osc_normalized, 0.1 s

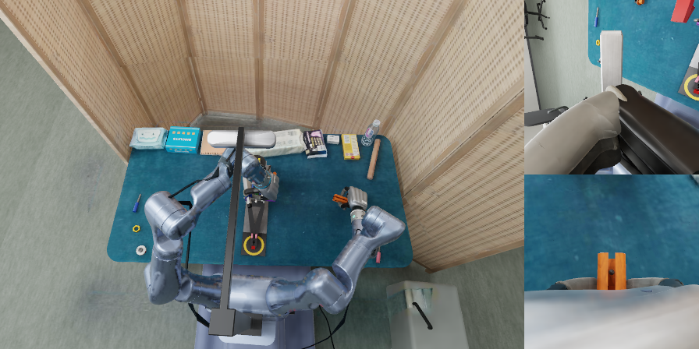R 428 -374 125, 25 54 -80, 96 -28 11, 26, tips -10 102 118, -23 121 145, -29 85 92, -45 83 82, -60 78 70. L 305 17 408, -10 72 -69, 12 -68 -72, 19, tips -3 95 110, 16 112 142, 19 65 66, 34 65 59, 50 71 53. Camera -83 -48 1322, 46 2 -89, 5 -100 0

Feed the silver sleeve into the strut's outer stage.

[-0.016, 0.054, 0.064, 0.005, -0.029, 0.060, 1.00, 0.000, 0.000, 0.000, 0.000, 0.000, 0.000, 0.000, 0.000, 0.000, 0.000, 0.000, 0.000, 0.000, 0.000, 0.000, -0.028, -0.008, 0.002, 0.009, -0.003, -0.068, 1.00, 0.000, 0.000, 0.000, 0.000, 0.000, 0.000, 0.000, 0.000, 0.000, 0.000, 0.000, 0.000, 0.000, 0.000, 0.000]
